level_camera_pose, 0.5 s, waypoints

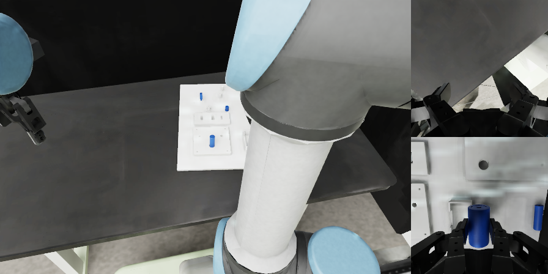R 170 633 596, 0 100 0, 100 0 5, 30. L -338 401 371, -1 100 0, 87 1 -49, 85. Camera 703, 0 75 66, 100 0 0
R542658399500600500600500505030 L415600343499600500587501451085

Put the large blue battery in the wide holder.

R534660398500600500600500504000
